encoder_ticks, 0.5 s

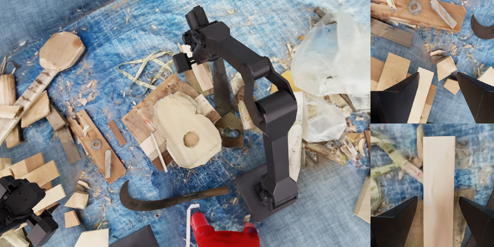R joints -2 138 105 -42 -2 2, 514 -241 20, 26 3 -97, -6 -100 -5, 60. L joints 31 99 74 -67 14 99, 278 348 134, 9 -24 -97, -92 -38 1, 56. Camera 203 -36 719, 16 -9 -98, -45 -90 0
2029,3618,3238,1573,2024,2074,60,2401,3180,2888,1284,2213,3171,56

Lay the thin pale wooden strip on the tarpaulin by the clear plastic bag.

2028,3616,3242,1568,2024,2074,32,2401,3180,2888,1284,2213,3171,56
